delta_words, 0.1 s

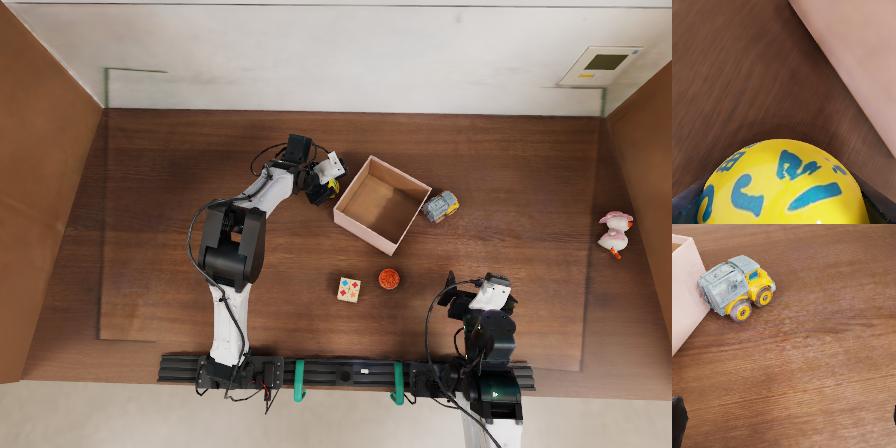R 298 770 135, 19 46 87, 97 3 -22, 100. L -29 879 422, 52 82 23, 44 -2 -90, 54. Camera 903, -1 94 33, 100 1 0

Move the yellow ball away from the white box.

R right 0 L left 37 up 25 near 26 ccw 5 close 41
